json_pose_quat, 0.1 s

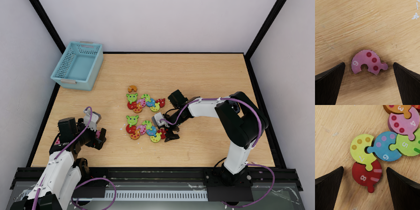R 201 -29 19, -32 70 -64, 91 40 -1, 75. L 192 285 21, 65 -30 -70, -43 -90 -1, 84. Camera -119 -3 849, 50 0 -86, 0 -100 0
{"right": {"position": [0.201, -0.029, 0.019], "rotation": [0.360, -0.495, -0.757, -0.229], "gripper": 0.075}, "left": {"position": [0.192, 0.285, 0.021], "rotation": [0.080, 0.899, -0.204, 0.379], "gripper": 0.084}}

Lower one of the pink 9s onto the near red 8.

{"right": {"position": [0.211, -0.028, 0.039], "rotation": [0.348, -0.482, -0.762, -0.257]}, "left": {"rotation": [0.080, 0.900, -0.204, 0.378], "gripper": 0.085}}
